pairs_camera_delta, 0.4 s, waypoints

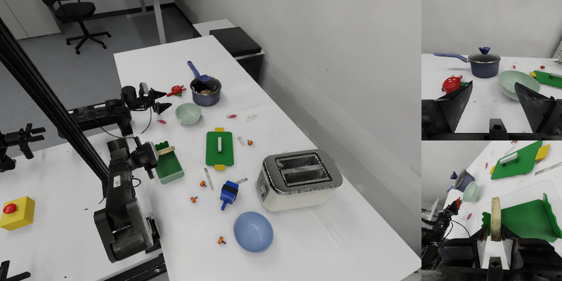R -223 54 864, 39 -17 90, 36 93 1, 23. L -223 -210 1076, 91 -21 34, 39 68 -61, 88. Camera 798, 0 -63 -78

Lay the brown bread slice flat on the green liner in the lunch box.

R: position x=+13 y=+13 z=+6 rotation rx=-7.6 ry=-7.5 rz=-0.5 grip=+17
